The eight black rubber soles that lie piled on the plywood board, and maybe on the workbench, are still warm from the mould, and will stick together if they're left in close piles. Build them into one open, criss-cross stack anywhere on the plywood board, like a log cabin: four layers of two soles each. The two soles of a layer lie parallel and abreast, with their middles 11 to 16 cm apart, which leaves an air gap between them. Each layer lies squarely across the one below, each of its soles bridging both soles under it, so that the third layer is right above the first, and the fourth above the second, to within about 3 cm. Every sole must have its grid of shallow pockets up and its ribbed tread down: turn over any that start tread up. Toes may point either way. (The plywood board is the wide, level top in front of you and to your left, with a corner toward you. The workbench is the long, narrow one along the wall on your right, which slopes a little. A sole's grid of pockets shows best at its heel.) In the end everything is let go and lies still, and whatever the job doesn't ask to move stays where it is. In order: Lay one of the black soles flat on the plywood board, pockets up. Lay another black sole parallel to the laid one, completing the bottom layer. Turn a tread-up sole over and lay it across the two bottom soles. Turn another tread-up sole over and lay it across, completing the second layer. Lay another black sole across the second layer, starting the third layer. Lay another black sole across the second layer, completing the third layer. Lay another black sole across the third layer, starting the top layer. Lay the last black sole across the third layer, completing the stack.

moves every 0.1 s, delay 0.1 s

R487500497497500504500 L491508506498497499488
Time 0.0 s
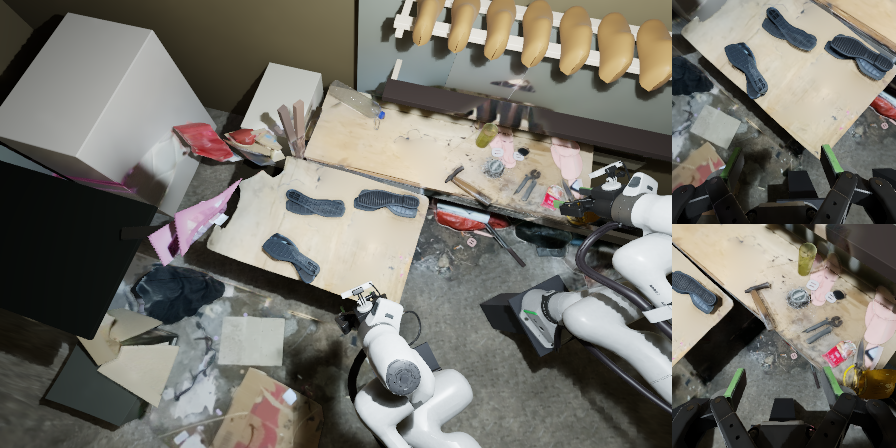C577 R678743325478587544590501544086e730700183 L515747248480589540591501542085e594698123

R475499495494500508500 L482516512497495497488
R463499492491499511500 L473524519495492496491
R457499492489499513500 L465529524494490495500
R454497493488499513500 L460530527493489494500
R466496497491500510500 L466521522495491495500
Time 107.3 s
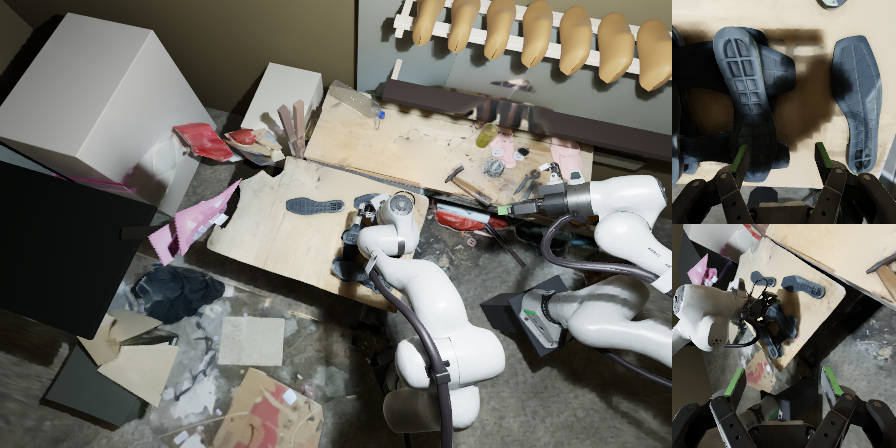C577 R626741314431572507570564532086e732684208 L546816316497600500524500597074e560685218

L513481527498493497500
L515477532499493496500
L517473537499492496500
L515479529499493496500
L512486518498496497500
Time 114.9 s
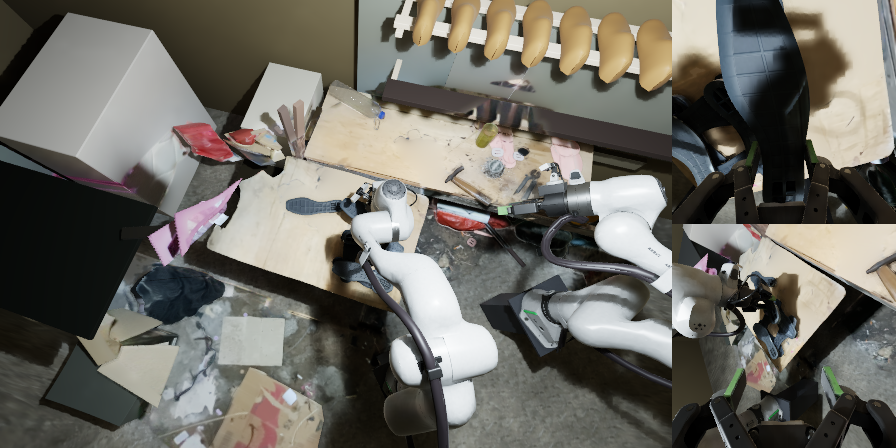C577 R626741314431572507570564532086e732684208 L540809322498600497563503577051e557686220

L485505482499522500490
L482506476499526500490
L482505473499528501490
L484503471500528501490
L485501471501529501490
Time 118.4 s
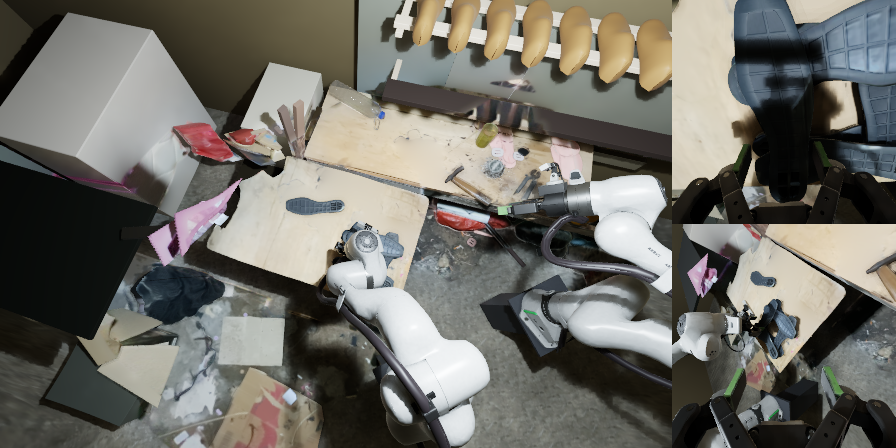C577 R626741314431572507570564532086e732684208 L514822289489599500588509454072e550681208

L478484530497522496500
L475493533496525495500
L474500537496526494500
L474502539496526494500
L474501541496527493500
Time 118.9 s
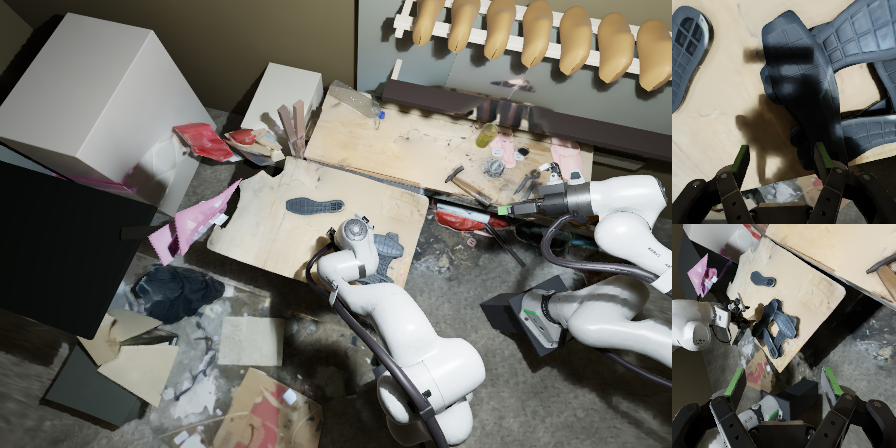C577 R626741314431572507570564532086e732684208 L504815299489599502572509431074e548682209

L475497541496527493500
L476492542497527493500
L477488541497527492500
L478484540497527492500
L487489530497519493500
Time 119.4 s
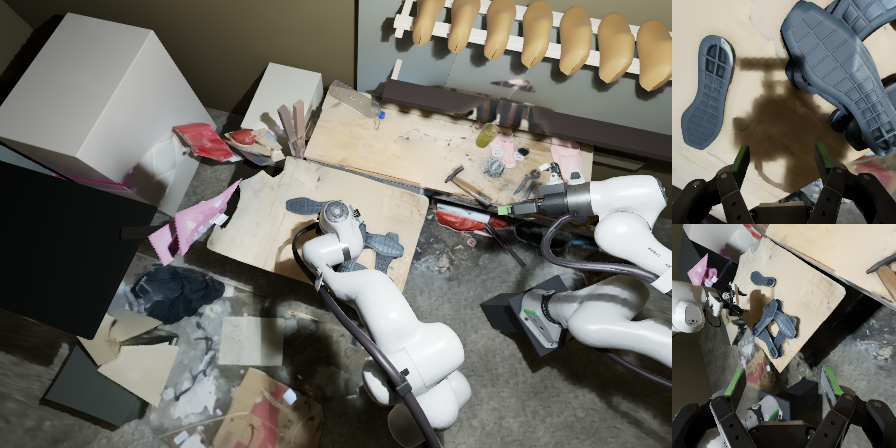C577 R626741314431572507570564532086e732684208 L493811311491600502545505411074e540688216

L487488529498520493500
L488486530498522492500
L484482532497525492500
L481479535498526492500
L488486528498519492500
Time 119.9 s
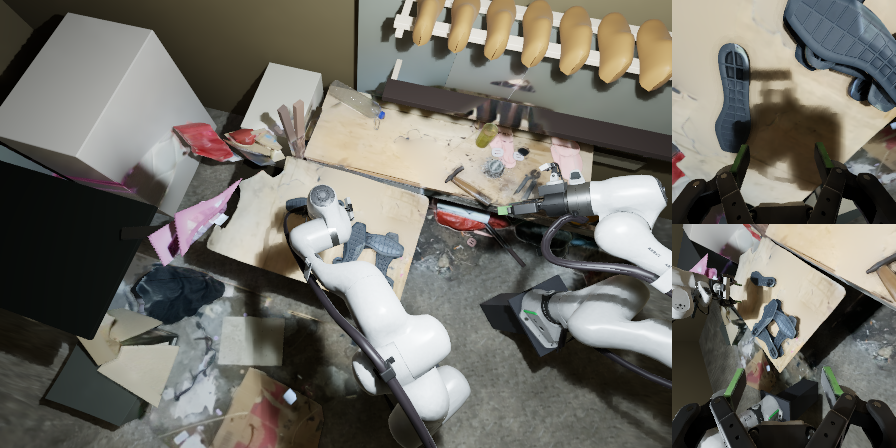C577 R626741314431572507570564532086e732684208 L484804321494600501516502401074e535693220

L495494520499512493500
L502501512499506493500
L506503507499503494500
L508502505499502494500
L508500504499502494500
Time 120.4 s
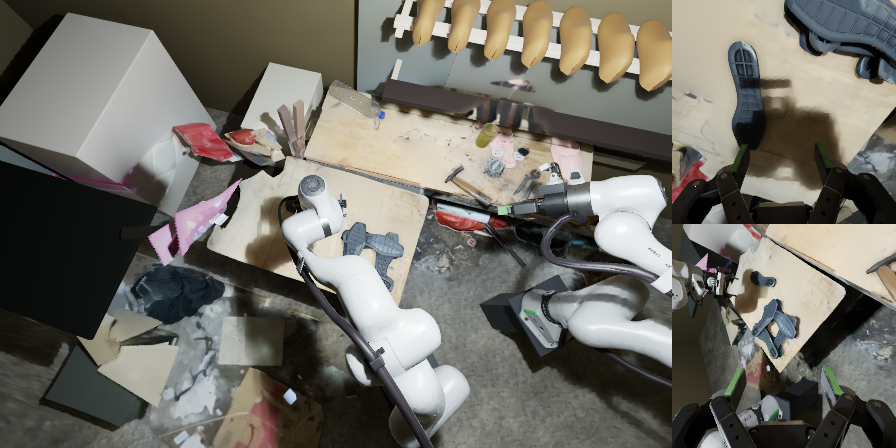C577 R626741314431572507570564532086e732684208 L481802325496600501508501400074e532697222

L506500503499501495500
L503500502500501497500
L501501501
hold
hold
